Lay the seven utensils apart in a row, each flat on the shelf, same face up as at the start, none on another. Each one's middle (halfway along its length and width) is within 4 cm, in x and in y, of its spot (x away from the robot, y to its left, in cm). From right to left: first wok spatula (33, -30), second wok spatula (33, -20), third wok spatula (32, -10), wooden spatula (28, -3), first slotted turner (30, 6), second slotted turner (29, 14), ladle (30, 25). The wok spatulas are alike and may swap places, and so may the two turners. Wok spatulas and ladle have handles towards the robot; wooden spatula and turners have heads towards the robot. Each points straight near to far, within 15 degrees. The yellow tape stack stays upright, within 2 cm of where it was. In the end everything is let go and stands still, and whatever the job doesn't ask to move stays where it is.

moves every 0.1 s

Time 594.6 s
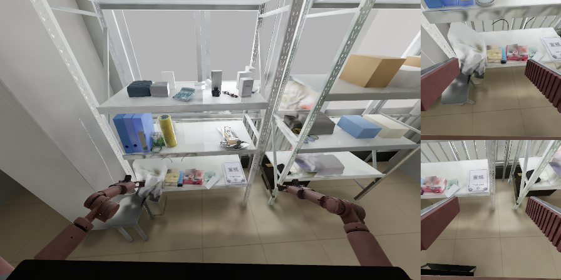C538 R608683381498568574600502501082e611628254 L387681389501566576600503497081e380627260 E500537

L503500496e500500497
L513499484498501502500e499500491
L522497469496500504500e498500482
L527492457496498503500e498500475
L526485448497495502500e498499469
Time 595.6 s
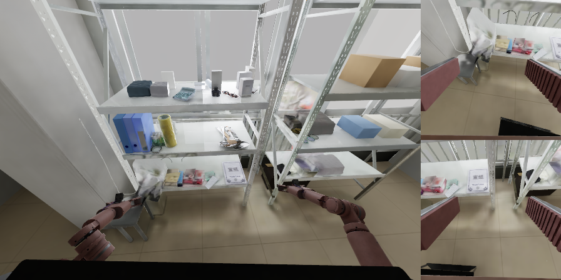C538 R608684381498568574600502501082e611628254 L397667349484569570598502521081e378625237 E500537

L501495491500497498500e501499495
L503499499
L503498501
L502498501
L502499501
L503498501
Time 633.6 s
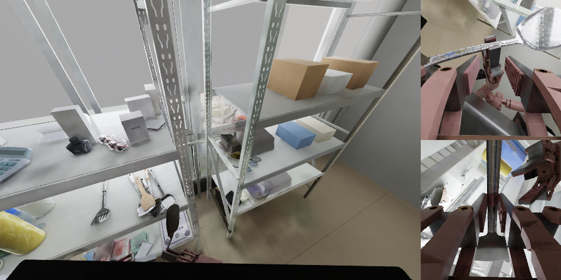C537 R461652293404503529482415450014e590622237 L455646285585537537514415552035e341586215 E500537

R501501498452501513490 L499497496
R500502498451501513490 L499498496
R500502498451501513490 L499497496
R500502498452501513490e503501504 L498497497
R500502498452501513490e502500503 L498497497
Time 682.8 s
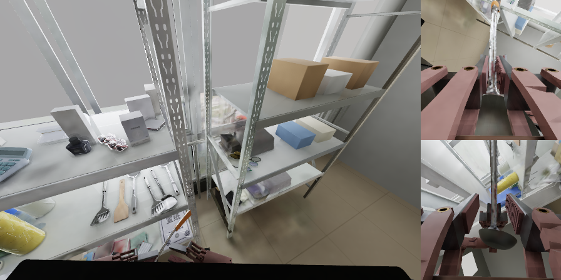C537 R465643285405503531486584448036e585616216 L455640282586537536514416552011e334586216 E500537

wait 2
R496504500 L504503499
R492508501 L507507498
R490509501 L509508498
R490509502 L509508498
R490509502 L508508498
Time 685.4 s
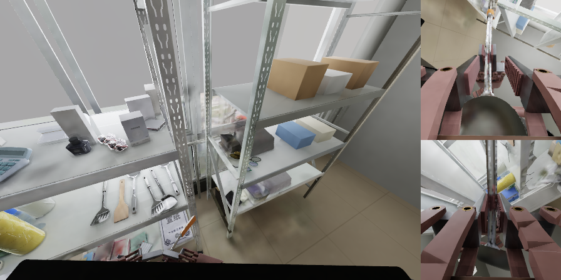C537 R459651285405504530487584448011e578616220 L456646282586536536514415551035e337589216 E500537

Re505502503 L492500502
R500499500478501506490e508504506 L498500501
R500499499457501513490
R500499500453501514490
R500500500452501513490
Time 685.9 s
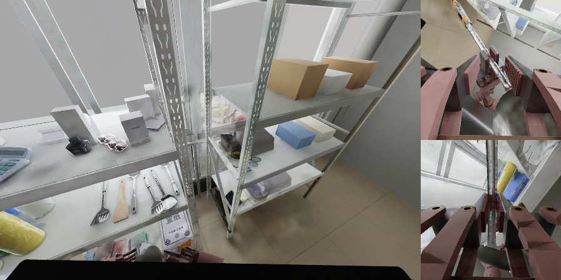C537 R459651285405503531474544414011e581617222 L455647282586536536514415551035e335588217 E500537

R500500500452501513490
R500500500452502513490
R500500499452502513490
R500500499452501514490
R500500499453501514490
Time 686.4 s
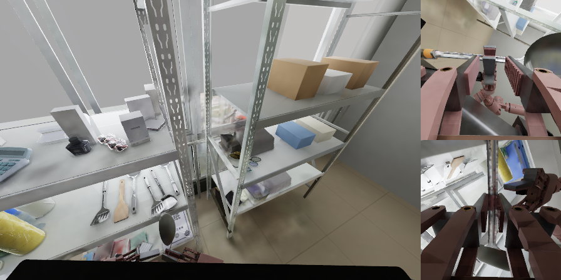C537 R459650285405503531473442423011e585619226 L455647282586536536514415551035e335588217 E500537

R500500500453501513490
R500500500452501513490
R500500499452501513490
R500500499451501513490
R500501499452501513490
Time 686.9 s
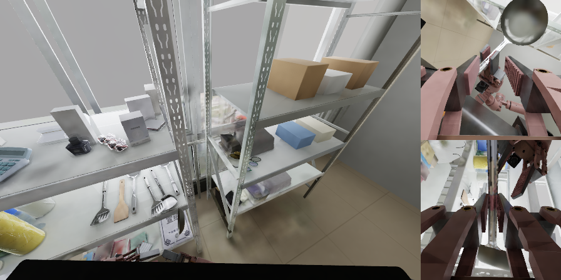C537 R459650286405503531498400504011e589621230 L455647282586536536514415551035e336588217 E500537

R500501499452501513490e502500503
R500501499451501513490e501500502
R501501500474501507490 L506499498
R500501498495500501490 L511499496
L512499496
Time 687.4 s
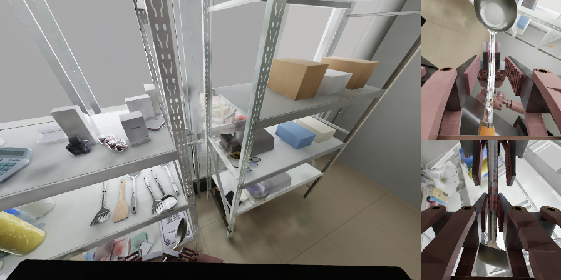C537 R459650286405503531514415551011e590621231 L458647281586537536514416552035e337589216 E500537

L511499497
Re496498493 L510498498
R501502499e495497492 L507499499
L503499500500500500465
L500499500500500500465
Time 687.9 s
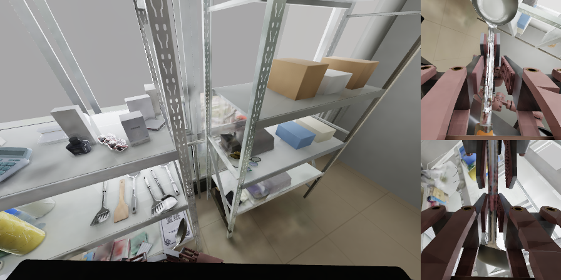C537 R459651286405504531514416552011e589621230 L461647280586537536515416552017e339591215 E500537

L500499500500500500477
L500500500500500500490
L500500500500500500490
L500499500500500500490
R500500500500500500528
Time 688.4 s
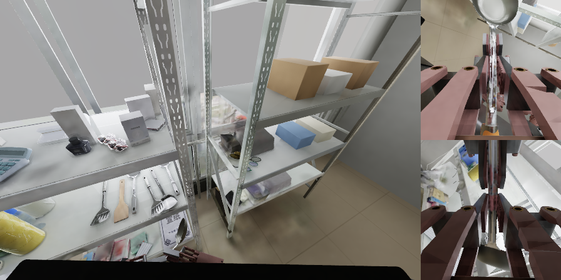C537 R459650286405503531514416552013e589621230 L461647280586537536515416552011e339591215 E500537

R500500500500500500528
R500499500500500500522
R500499500500500500505
hold
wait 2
R503495499 L496496501
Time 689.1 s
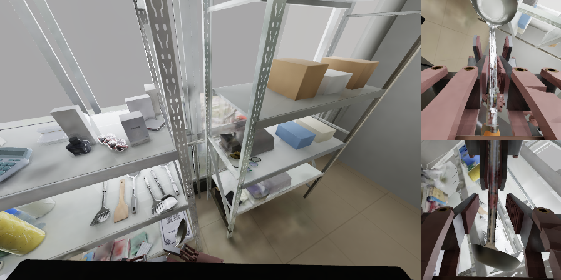C537 R459650286405503530514415551037e589621230 L461647280586537536515416552011e339591215 E500537

R507491498 L492491502
R509489497 L491490502
R509489497 L491490502
R509489497 L491490502
R509490497 L492490502
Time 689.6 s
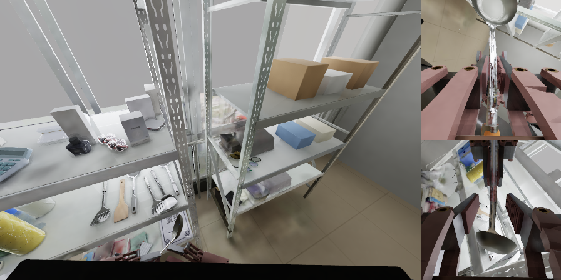C537 R464644285405503531514415551037e595621227 L456641282586536536515415551011e335587216 E500537

R505495498 L495495501
R501499499
hold
hold
L499501501500500501490e501500499
L496507505502500503490e501502500
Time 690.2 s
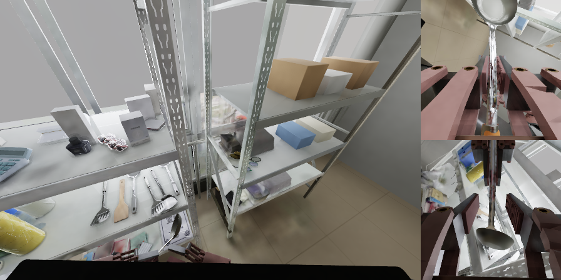C537 R464643284405503531514415551037e597621227 L455641282585537536516415551011e334586217 E500537

L491514511506500506490e502504501
L485522518509501510490e503506503
L480528525511501513490e503508505
L474532531512501515490e504509506
L466534538513500517490e505510506
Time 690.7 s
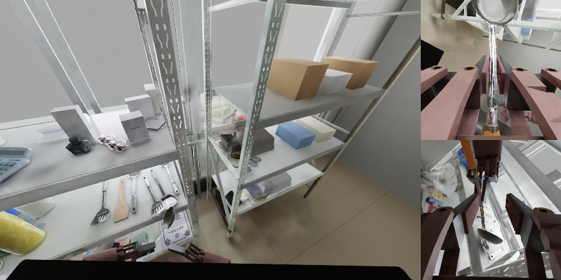C537 R464643284405503531514415551037e597621227 L444656294577548542536413533011e335590219 E500537

L459536545515500519490e506511506
L451535551515499521490e507513508
L442533556515498523490e507513509
L434531559514498525490e507514510
L426526561513497525490e508514511
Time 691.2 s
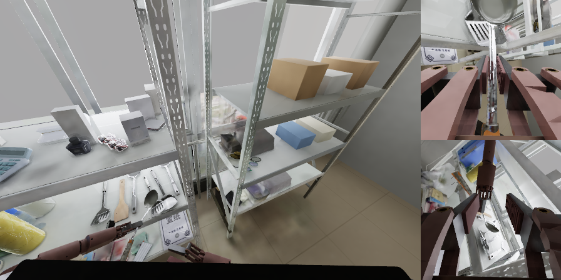C537 R464643284405503531514415551037e597621227 L415675323552561559570430510011e339596223 E500537

L420518561512495524490e509514512
L415513558510494525490e510515512
L411508553508493524490e511515513
L409503547507492522490e511514513
L409498539505492521490e512514514
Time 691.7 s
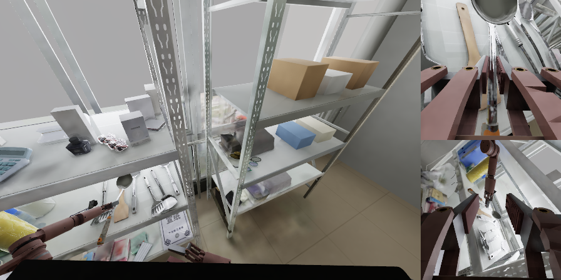C537 R464643284405503531514415551037e597621227 L368681352516565574593466510011e345604229 E500537

L411497530503491519490e513514514
L415496521501490516490e513513514
L421496513499491514490e513512514
L429497506499491511490e513511514
L438498500499491508490e513510513
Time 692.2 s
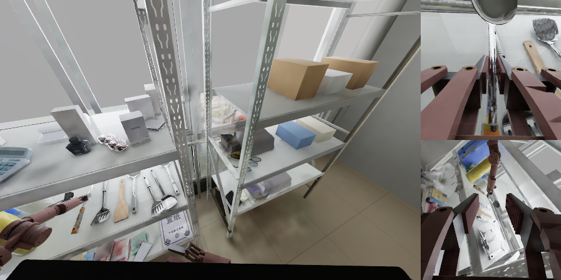C537 R464643284405503531514415551037e597621227 L326680361485565574596493525011e352611236 E500537

L447501494497492506490e513510512
L456503492497492504490e512509512
L465504491498493502490e511507511
L473505490498495501490e510506509
L479505491498496500490e509505508
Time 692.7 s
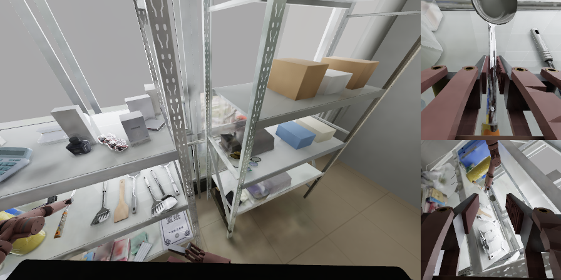C537 R464643284405503531514415551037e597621227 L306683356473568568593500537011e357615241 E500537

L485505493499497500490e507504507
L490504495e505503505
L495502497499499500490e503501503
L498500499e501500501
hold
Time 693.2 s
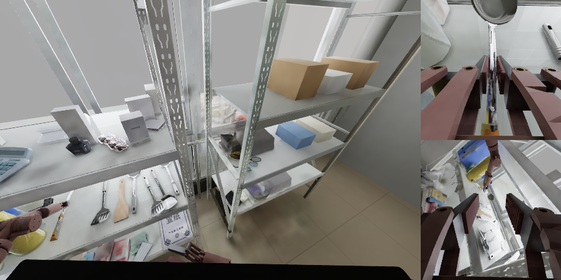C537 R464643284405503531514415551037e597621227 L302685354471569566592501539011e359616243 E500537

hold
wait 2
L500505500
L500511500
L500514500
L500513501
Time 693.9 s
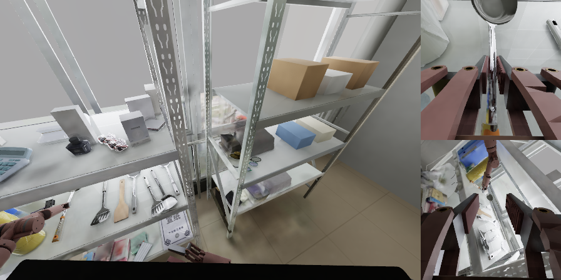C537 R464643284405503531514415551037e597621227 L302689354471569566592501539011e360616244 E500537

L501513501
L501509501
L501506500
L500504500
L500504500
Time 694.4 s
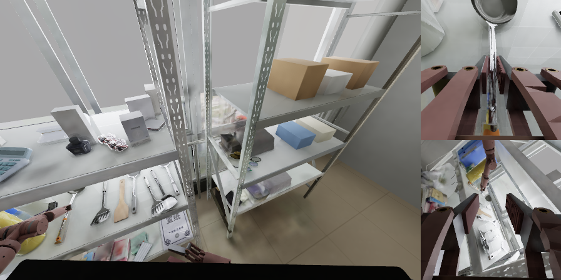C537 R464643284405503531514415551037e597621227 L302694354471569566592501539011e360617246 E500537

L500504500
L500502500500500500515
L500500500500500500515
L500500500500500500513
hold
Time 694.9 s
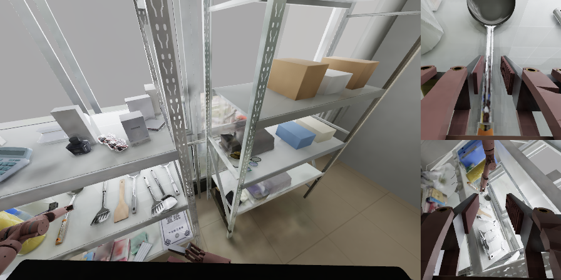C537 R464643284405503531514415551037e597621227 L302695354471569566592501539023e360617246 E500537

hold
hold
hold
L501494499500500500505
L501488499500500500505
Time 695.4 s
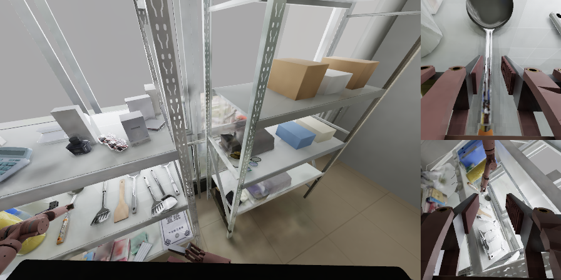C537 R464643284405503531514415551037e597621227 L303692355471569567592501539026e361617246 E500537

L500490499
L500490498500500500507
L500487498500500500506
L500486498500500500505
L500486498
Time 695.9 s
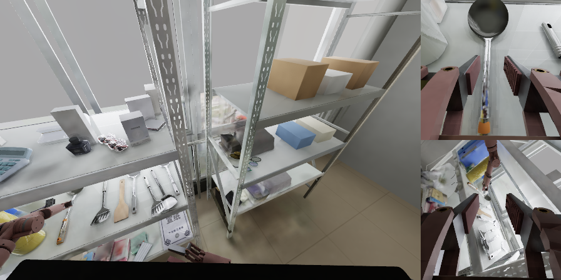C537 R464643284405503531514415551037e597621227 L303686354472569567592500539033e360616243 E500537

L500486498
L500487498
L500493498
L500498499
hold
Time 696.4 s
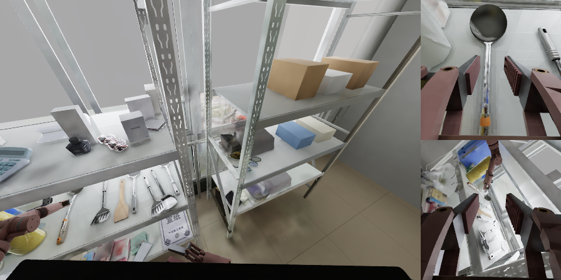C537 R464643284405503531514415551037e597621227 L303682354472569567592500539033e360616242 E500537

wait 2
L504501501e503501500
L516505503499500499500e507503501
L531510505498500497500e511505502
L544512508497501496500e515507503
L553511511497501495500e519508505
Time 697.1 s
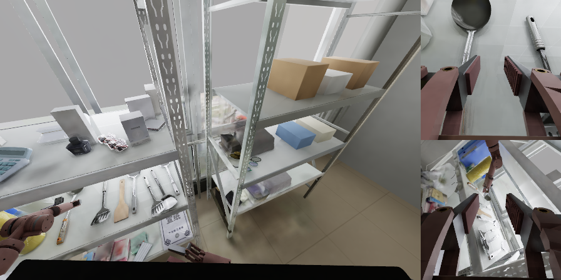C537 R464643284405503531514415551037e597621227 L314686354474572564592499539033e364618242 E500537

L560507514498500495500e522509506
L563500516499498496500e525509506
L563492518501497496500e527509506
L560483520504496496500e528508507
L555477520505495496500e528506507
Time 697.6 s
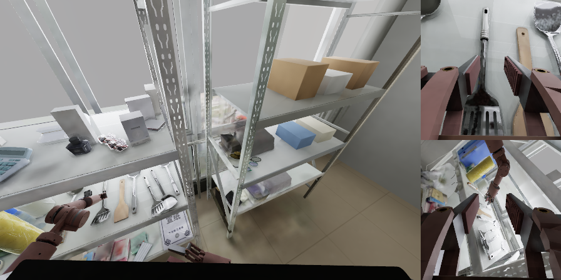C537 R464643284405503531514415551037e597621227 L349683362476574563589490545033e378623245 E500537

L549473518506494496500e527505507
L541470516507493496500e524503506
L532471513507494497500e520502505
L522477510506495498500e515501503
L513486505503497498500e509500502
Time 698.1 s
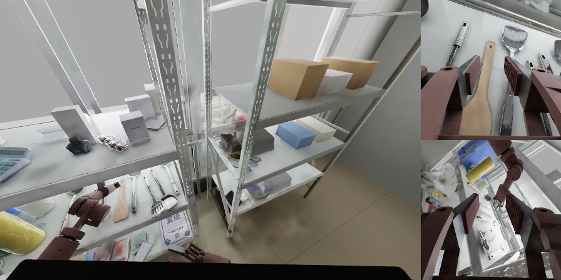C537 R464643284405503531514415551037e597621227 L366670368473568568583480553033e389625247 E500537

L505495502e503500501
L501498501
hold
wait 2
L506506500499500500500e502500501
L523522499495499499500e507500508
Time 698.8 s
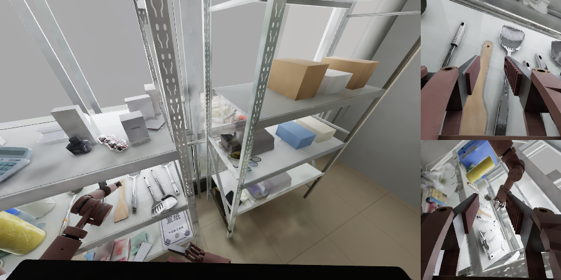C537 R464643284405503531514415551037e597621227 L367670369473568568582479553033e390625248 E500537

L545537498491499498500e513501518
L560540499489499500500e518500526
L567534499490499503500e522499531
L566520502493500507500e524497532
L559505505498501510500e524495531
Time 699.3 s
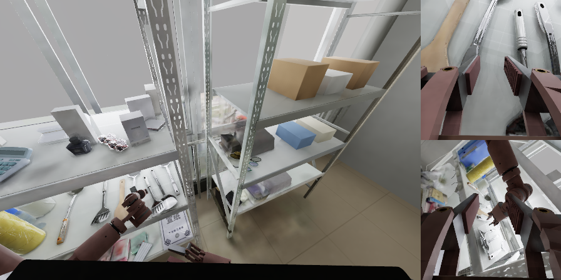C537 R464643284405503531514415551037e597621227 L399689366466577554581494559033e401625261 E500537

L548492509503501511500e522494526
L536487509504501510500e518494521
L522488507503502506500e511495513
L509494504e503498504
hold
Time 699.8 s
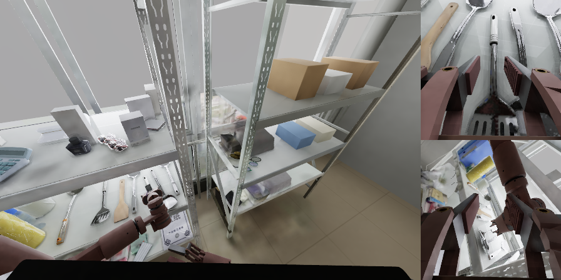C537 R464643284405503531514415551037e597621227 L412685369459570558582501557033e407623269 E500537

hold
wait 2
L501505500
L502511499
L503513499
L503513499
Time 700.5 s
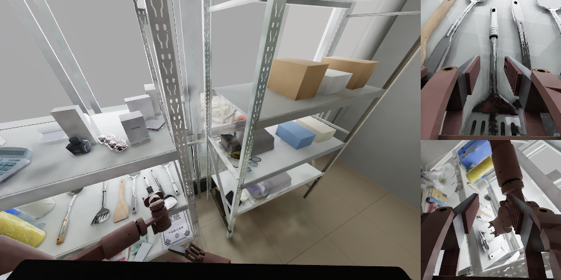C537 R464643284405503531514415551037e597621227 L413690368458570558582501557033e407622269 E500537

L502513499
L502513498
L502507499e495499506
L501504500e494499506
L500505501
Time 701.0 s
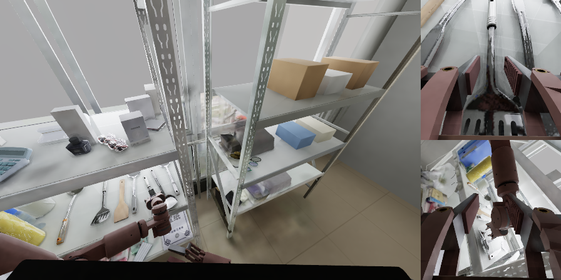C537 R464643284405503531514415551037e597621227 L414695368458570558582501557033e407622272 E500537

L499507500
L500506500
L500503500500500500467
L500501500500500500467
L500500500500500500478
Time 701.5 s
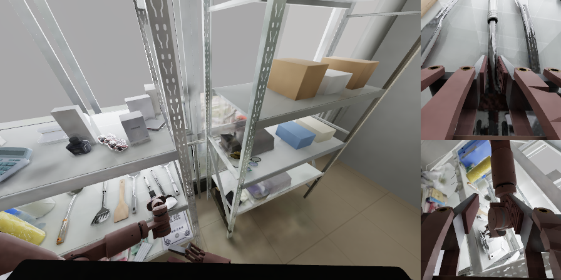C537 R464643284405503531514415551037e597621227 L414697367458570558582501557014e407622272 E500537

L500499501500500500487
L500499501500500500487
L500499500500500500487
L500494500
L500488500
L500485500
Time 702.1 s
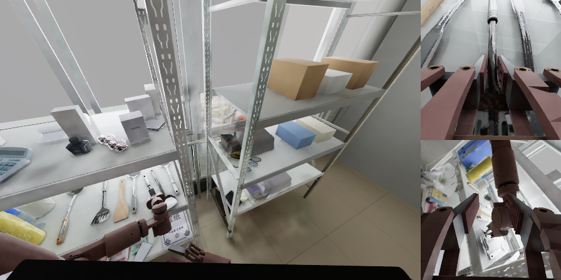C537 R464643284405503531514415551037e597621227 L414694368459570559582501557014e407622272 E500537

L500486499
L500486500
L500486500
L500486500
L500486500e495500502
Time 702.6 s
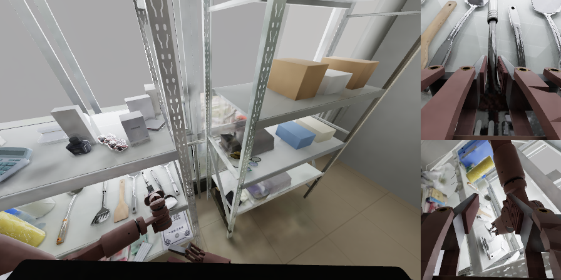C537 R464643284405503531514415551037e597621227 L414687369458569559582501557014e407623271 E500537

L500491500e494500503
L500496501
hold
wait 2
L487503500e491502495
L455509499502500500490e469507482
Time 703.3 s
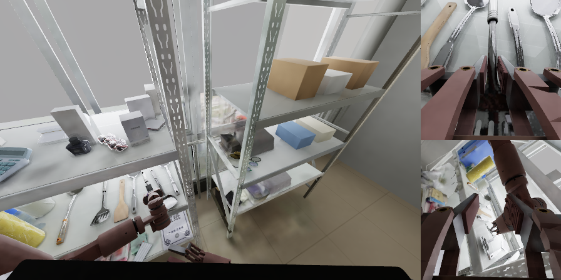C537 R464643284405503531514415551037e597621227 L410686369460570559582499557014e401623269 E500537

L417508498505501502490e445509468
L394496496507503505490e430504457
L395477497509506507490e428495455
L417465499509508507490e439488462
L450471499506506506490e461489476
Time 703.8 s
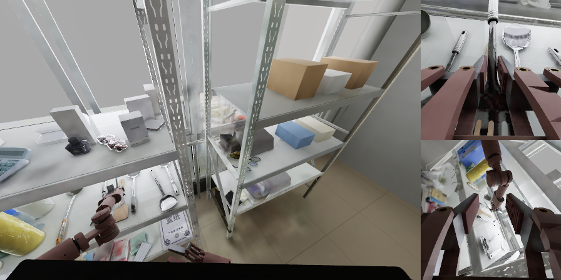C537 R464643284405503531514415551037e597621227 L367678371461557572587498549014e371623252 E500537

L481488499502502503490e485495491
L496498499
hold
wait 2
L491506495499501500490e492497496
L466520483496502499490e472487486
